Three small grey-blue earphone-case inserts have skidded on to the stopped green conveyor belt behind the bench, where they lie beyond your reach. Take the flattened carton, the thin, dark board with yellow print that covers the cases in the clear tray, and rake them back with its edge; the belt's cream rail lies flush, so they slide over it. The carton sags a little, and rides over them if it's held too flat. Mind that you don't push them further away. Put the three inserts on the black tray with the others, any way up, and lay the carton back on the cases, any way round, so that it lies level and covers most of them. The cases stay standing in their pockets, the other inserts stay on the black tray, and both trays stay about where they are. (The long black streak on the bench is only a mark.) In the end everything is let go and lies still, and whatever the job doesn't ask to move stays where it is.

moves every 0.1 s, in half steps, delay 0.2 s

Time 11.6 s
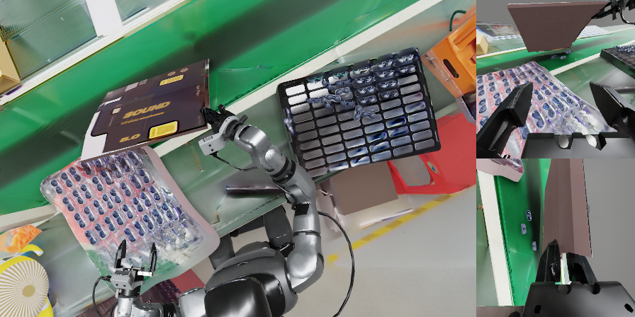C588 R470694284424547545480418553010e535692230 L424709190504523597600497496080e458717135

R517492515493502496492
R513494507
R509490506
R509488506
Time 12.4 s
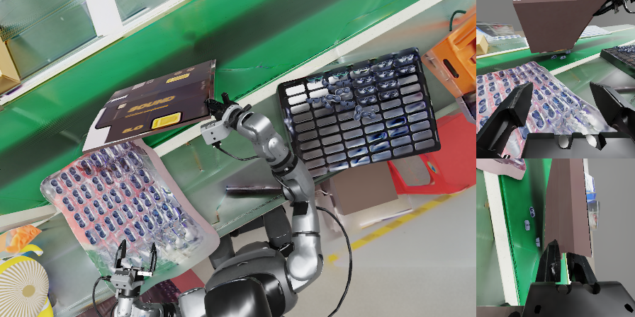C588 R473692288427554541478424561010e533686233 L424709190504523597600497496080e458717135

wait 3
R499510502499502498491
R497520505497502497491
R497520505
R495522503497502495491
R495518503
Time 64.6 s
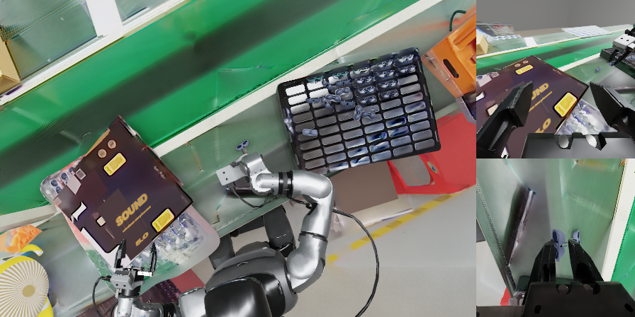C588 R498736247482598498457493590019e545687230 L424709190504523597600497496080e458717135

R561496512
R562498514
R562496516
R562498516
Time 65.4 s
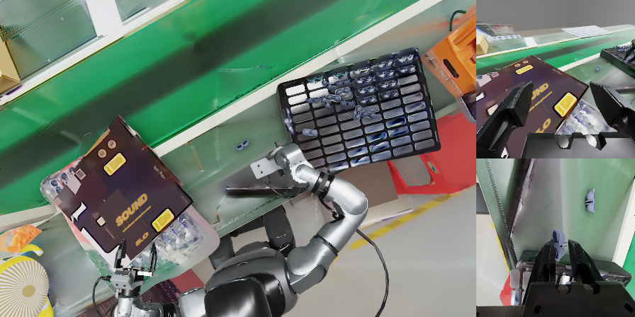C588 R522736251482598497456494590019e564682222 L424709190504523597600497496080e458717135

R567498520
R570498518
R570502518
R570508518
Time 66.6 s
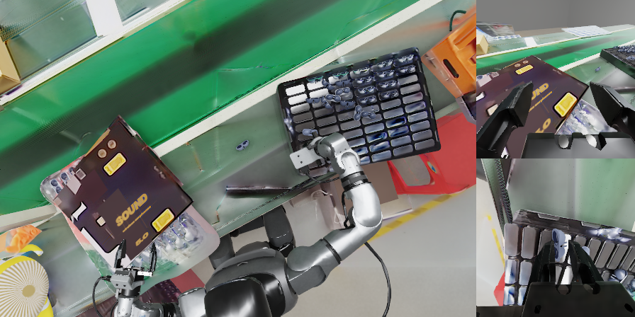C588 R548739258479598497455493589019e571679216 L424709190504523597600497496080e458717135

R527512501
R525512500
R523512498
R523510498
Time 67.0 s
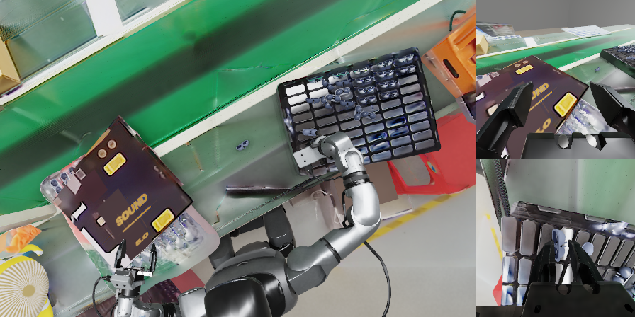C588 R551741259479598498455492589019e570680216 L424709190504523597600497496080e458717135

R523510498
R521510497
R517506498
R515504498
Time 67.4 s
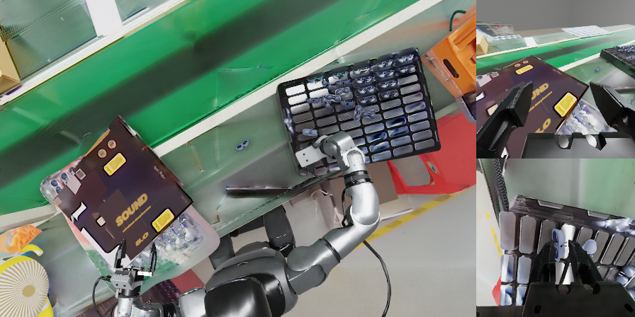C588 R552742260479598498455492589019e570681216 L424709190504523597600497496080e458717135

R514504495
R511504497
R513504497499504498516
R511502497499504498516
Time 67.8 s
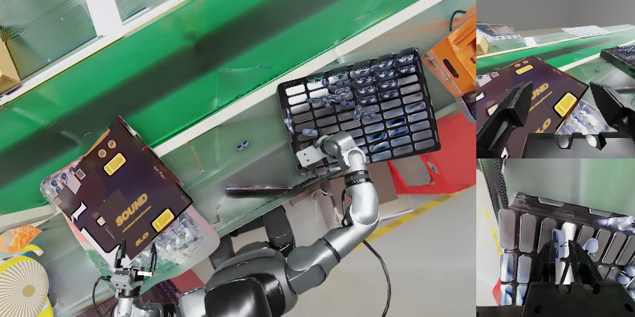C588 R553742260479598498455493589019e570681216 L424709190504523597600497496080e458717135

R509502496499502498513
R504500499
hold
hold
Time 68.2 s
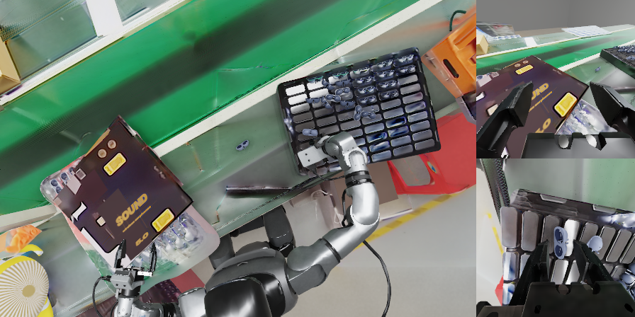C588 R554743259480598497456494590034e570681216 L424709190504523597600497496080e458717135

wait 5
R500470500500500500510
R500440500500500500510
R475452500501500502506
R450484501501498502500
R436504500502496501500
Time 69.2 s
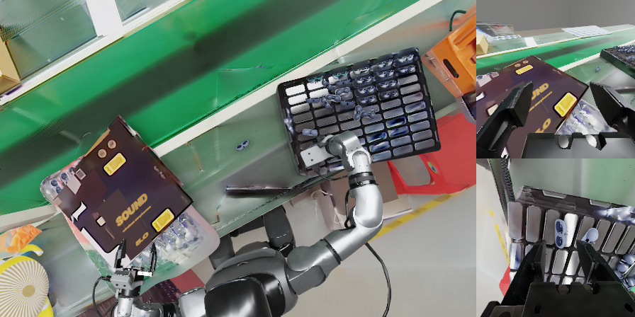C588 R556737260482598498457494590043e571679216 L424709190504523597600497496080e458717135

R432506501503496497500
R432508499503494495500
R432508501503496495500
R434506501503496495500
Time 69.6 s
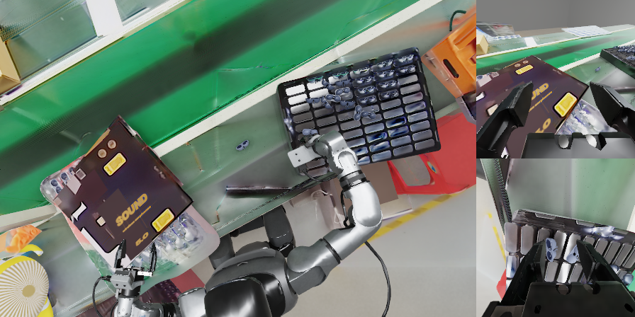C588 R545736260482598498455493589044e570678217 L424709190504523597600497496080e458717135

R434506499503496495500
R436506500503496495500
R436506500504496493500
R435506502504496493500
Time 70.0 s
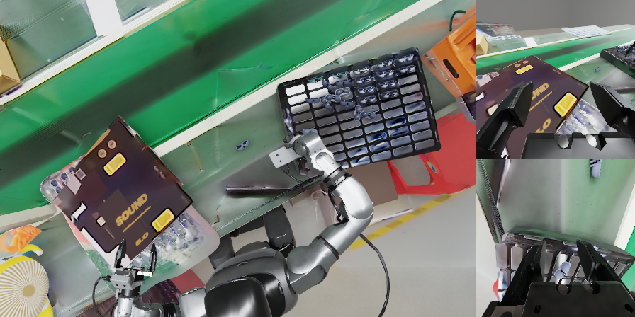C588 R533737260485599500453492588044e565681221 L424709190504523597600497496080e458717135

R435504502504496493500
R435504502503496495500
R435504502503496495500
R435504502503496495500e447500527
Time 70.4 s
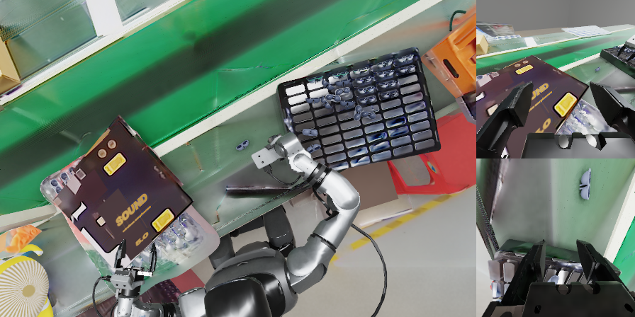C588 R521738260489599502450493586044e558684226 L424709190504523597600497496080e458717135

R437504504504496493500e444496525
R440512501502496494500
R441522497501496496500
R450526501
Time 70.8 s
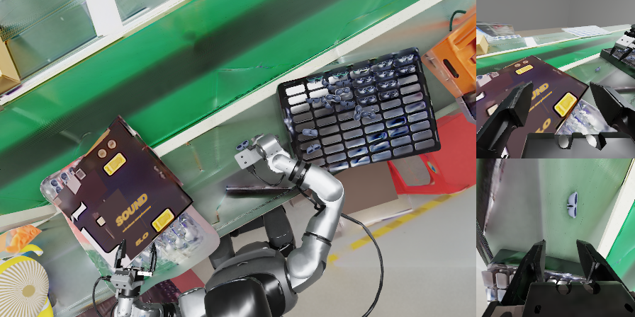C588 R510739260492600503447493585044e549685230 L424709190504523597600497496080e458717135

R459526506505498497500
R467524506
R478512507
R480508505
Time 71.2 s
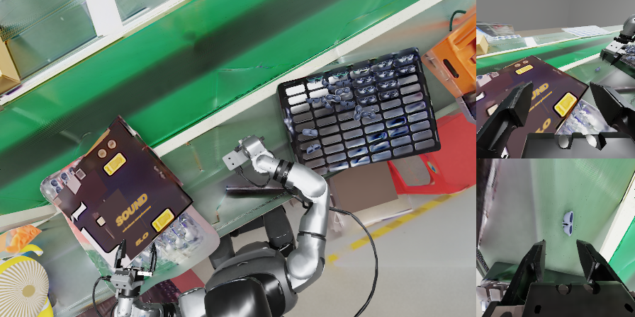C588 R502744260494600502446495584044e541688231 L424709190504523597600497496080e458717135

R478508505504496499500
R477510502504496501500
R479506503504496501500
R481504503504496501500
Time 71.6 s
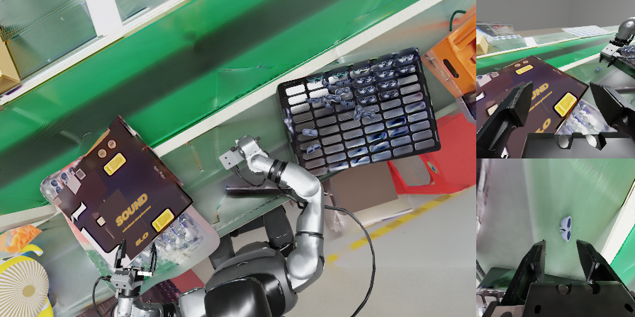C588 R500747260496600503447495585044e537690231 L424709190504523597600497496080e458717135

R481506501
R483504502504496501500
R483502502504494501500
R481502501504494501500
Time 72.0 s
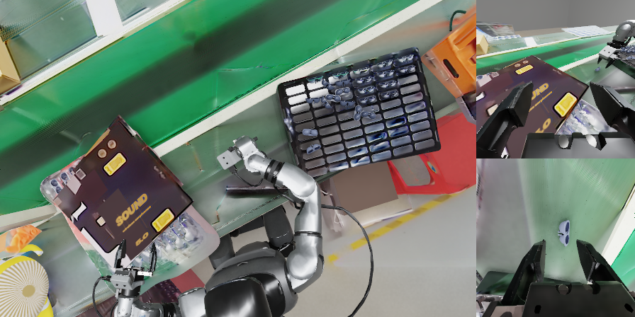C588 R498749260496600503447495585044e535691231 L424709190504523597600497496080e458717135

R484500500
R485498500
R489494501
R489494501
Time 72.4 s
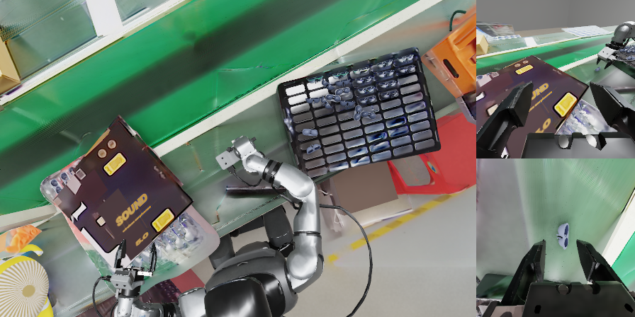C588 R497750260496600504447495584044e534691231 L424709190504523597600497496080e458717135

R487494501
R488494499
R490496499
R494498498
hold
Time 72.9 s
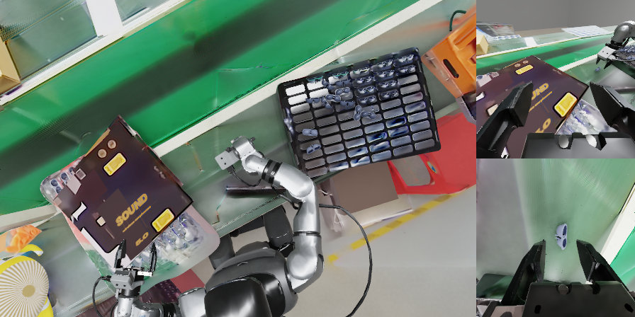C588 R496750260496600504446494584044e534691231 L424709190504523597600497496080e458717135

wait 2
R501508504
R502518507
R506530510498498499500
R508538510
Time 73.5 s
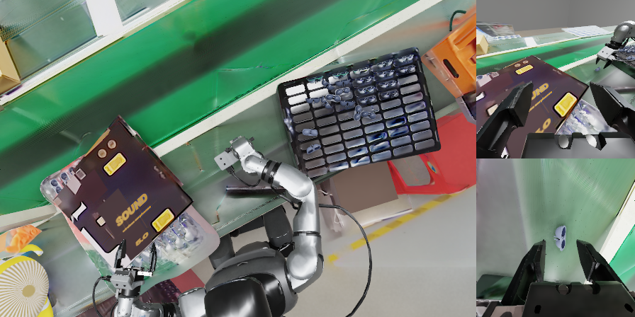C588 R496750261495600505445493583044e533691231 L424709190504523597600497496080e458717135

R509542504
R510542503
R509528498
R508514500
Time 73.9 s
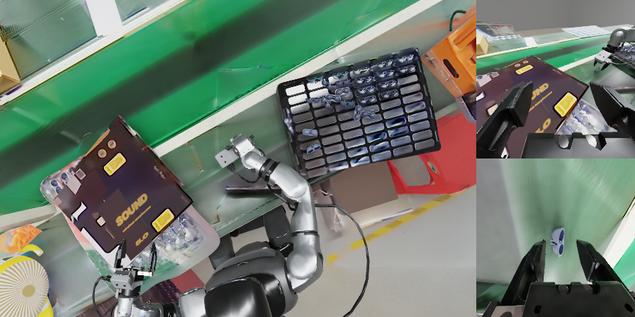C588 R495756262495600505444493582044e531693230 L424709190504523597600497496080e458717135

R507508498501500498460
R507506498499500498460
R505506495498500499471
R507506498498502499482
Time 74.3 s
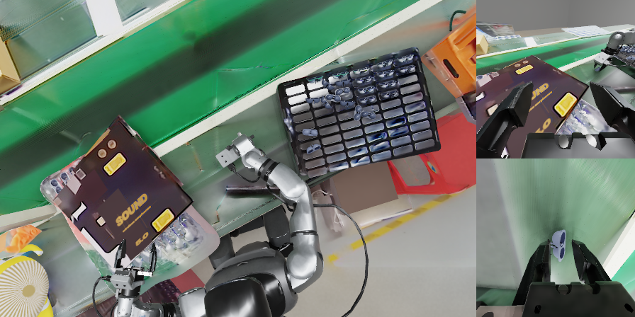C588 R496757263495600505444493582025e530694229 L424709190504523597600497496080e458717135

R507506498498502499482
R505506497498502499482
R505476497
R505444497
R497450495
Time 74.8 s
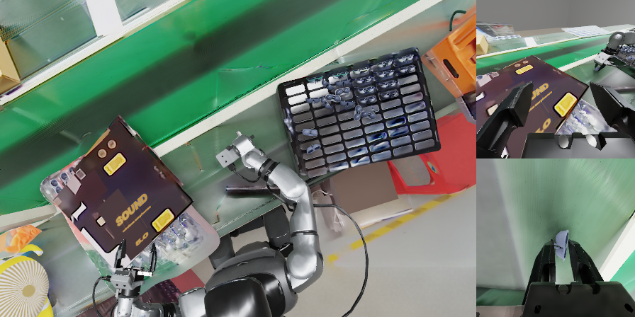C588 R496757263495600505444493582019e530694229 L424709190504523597600497496080e458717135

R485470496
R486490496
R490492499
R491492502
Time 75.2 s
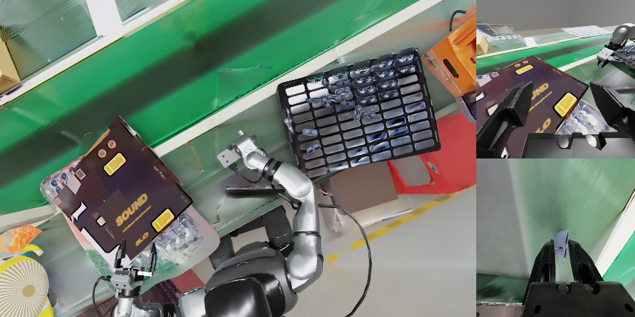C588 R498752263496600505444494582019e533692231 L424709190504523597600497496080e458717135

R491492502
R493492502
R496496501
hold
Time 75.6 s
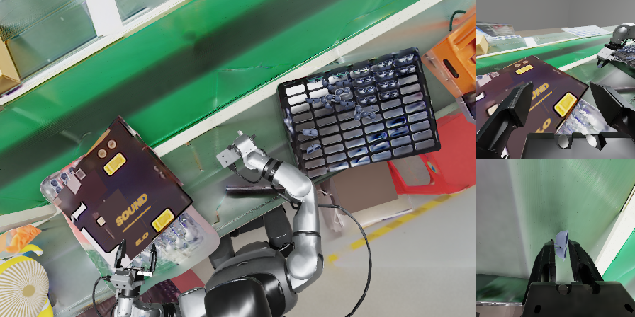C588 R497751263495600505444493583019e533691231 L424709190504523597600497496080e458717135

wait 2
R514480495
R529462491
R558446482
R579442473
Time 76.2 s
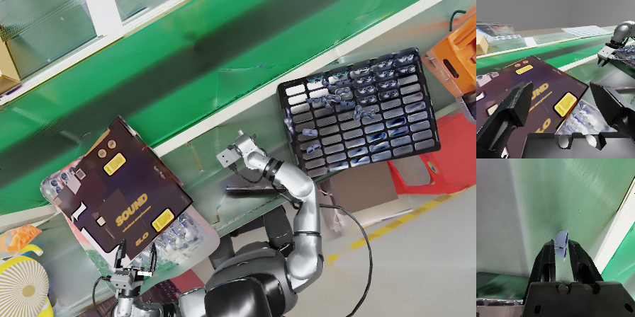C588 R498749263495600505444493582019e536690231 L424709190504523597600497496080e458717135

R581450468
R566458468
R542474474
R544482481
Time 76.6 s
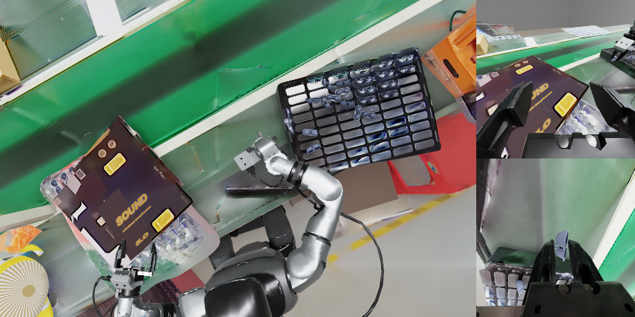C588 R513739260496600506445493583019e551684229 L424709190504523597600497496080e458717135

R551490480
R563492481e551468470
R559494480e546466469
R559498478
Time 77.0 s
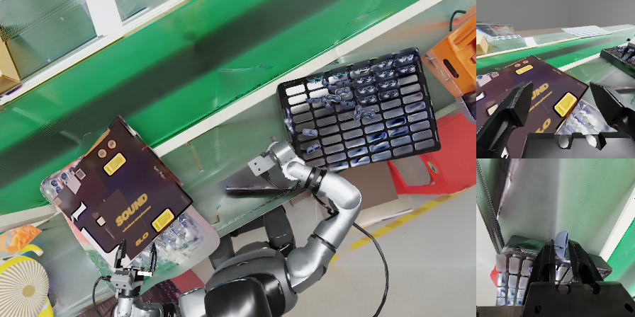C588 R523735257496600505444493583019e560680225 L424709190504523597600497496080e458717135

R560502477
R559500478
R559496480
R558496482
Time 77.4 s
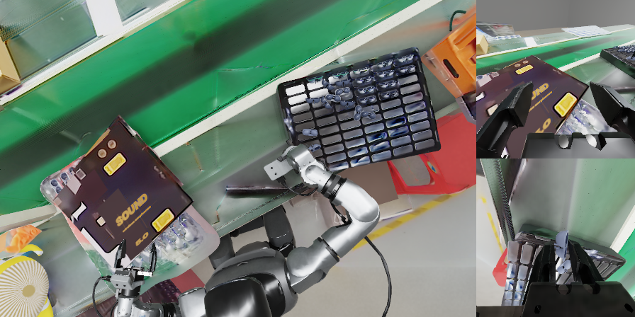C588 R534734254496600505444493583019e568674219 L424709190504523597600497496080e458717135

R560496483
R558504482
R558512482
R552526485
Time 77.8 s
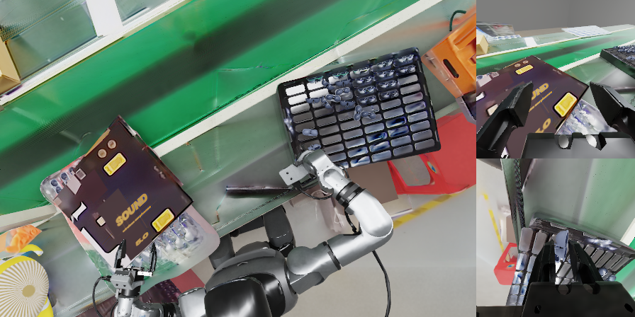C588 R544733250495600505443493582019e572668213 L424709190504523597600497496080e458717135

R547532486
R540532490
R533520492
R531518494
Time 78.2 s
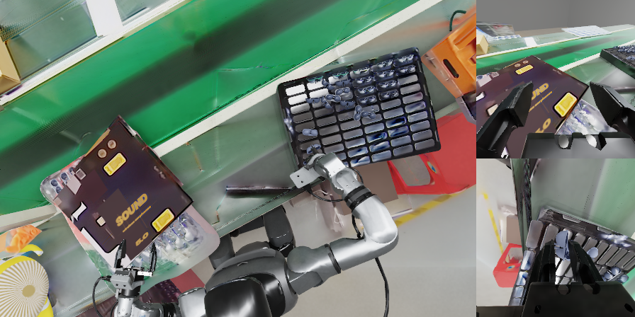C588 R551736248492600505443492582019e574666210 L424709190504523597600497496080e458717135

R529518491
R531520492499502496490
R527518493
R525516492497502495490
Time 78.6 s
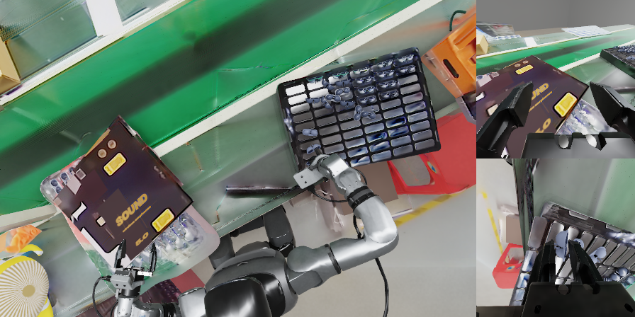C588 R553739248492600505443491582019e574666209 L424709190504523597600497496080e458717135

R523516492497502495490
R523516492497504495490
R523516490497504495490
R523516490
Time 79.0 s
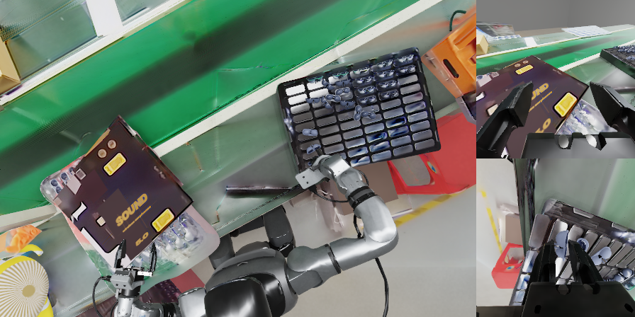C588 R555741248492600505443491581019e574667209 L424709190504523597600497496080e458717135

R521512491
R519508492
R517508492
R517508492
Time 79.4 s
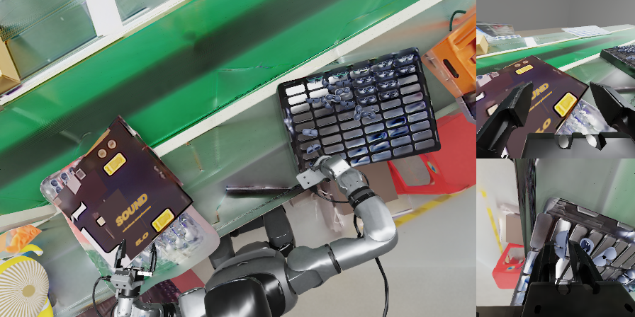C588 R556742248493600505443491582019e574667209 L424709190504523597600497496080e458717135

R517506492497502495516
R514504495499502498516
R509502498499500498513
R506500500
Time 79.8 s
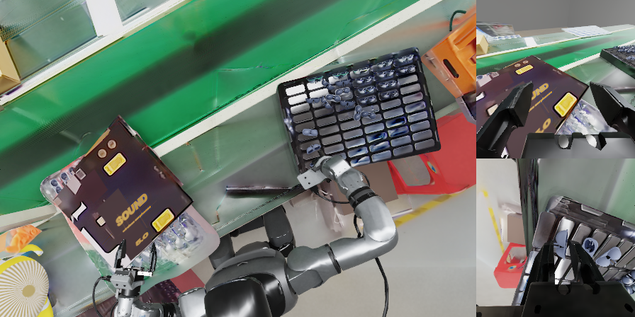C588 R557743247494600505443492582026e575667209 L424709190504523597600497496080e458717135

hold
hold
hold
hold
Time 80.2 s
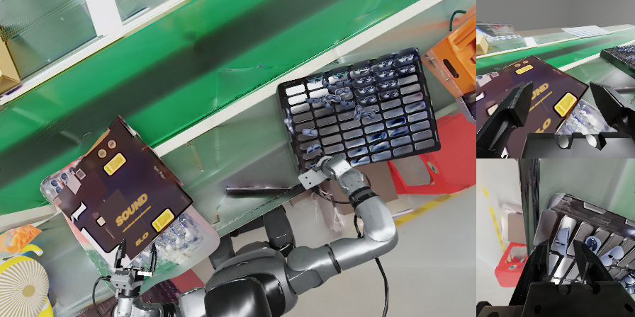C588 R558743247494600505443493582034e575667209 L424709190504523597600497496080e458717135

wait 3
R500470500502500501507
R500440500502500501507
R494410500499500502540
R486400498498500506540
R488432497498500506526
R487472494498500506508
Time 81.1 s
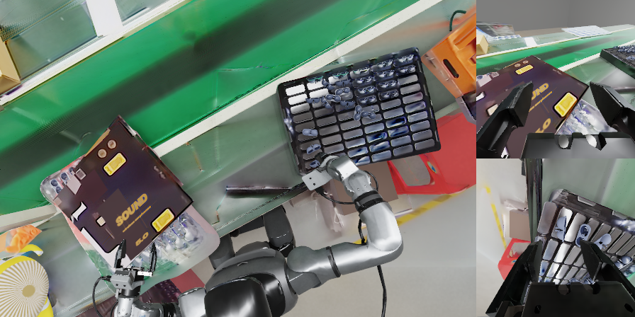C588 R560731247496600506443493582063e575661206 L424709190504523597600497496080e458717135

R488498497
R494498500
R495498503
R496498501
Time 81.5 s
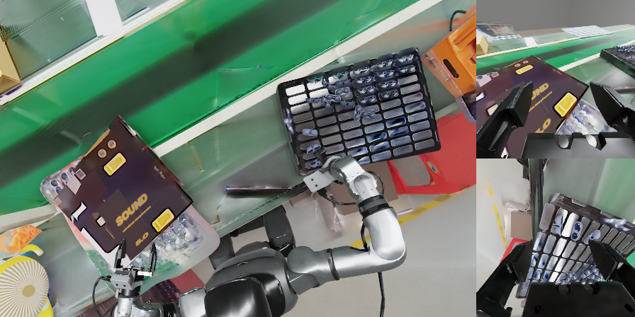C588 R559725247495600505443493582079e574658204 L424709190504523597600497496080e458717135

R498500501
hold
hold
hold
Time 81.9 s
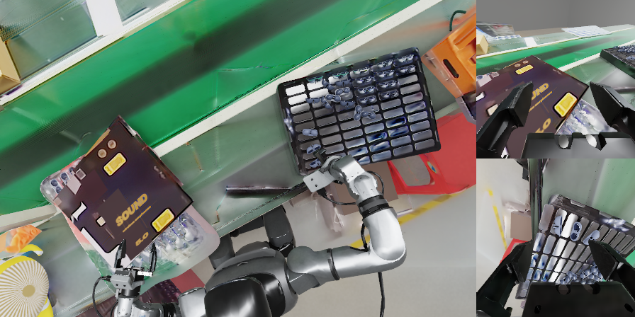C588 R558725247494600505443493582079e574658204 L424709190504523597600497496080e458717135

hold
hold
hold
hold
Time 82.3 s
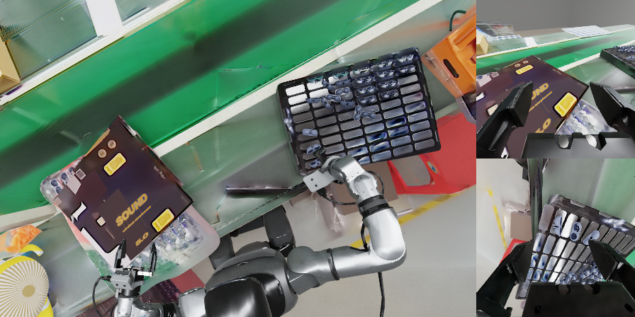C588 R558725247494600505443492582079e574658204 L424709190504523597600497496080e458717135

hold
hold
hold
hold
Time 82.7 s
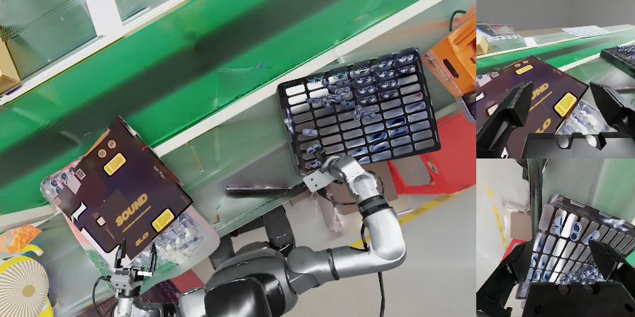C588 R558725247494600505443492582079e574658204 L424709190504523597600497496080e458717135

hold
hold
hold
hold
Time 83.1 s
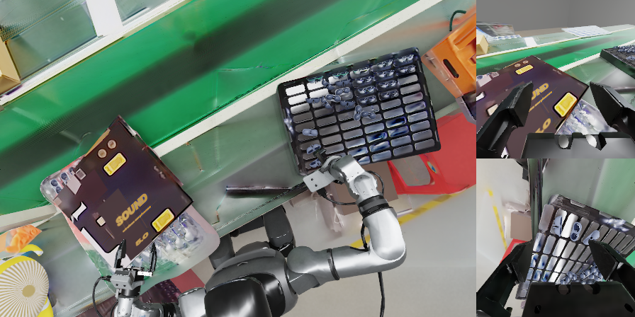C588 R558725247494600505443493582079e574658204 L424709190504523597600497496080e458717135

done
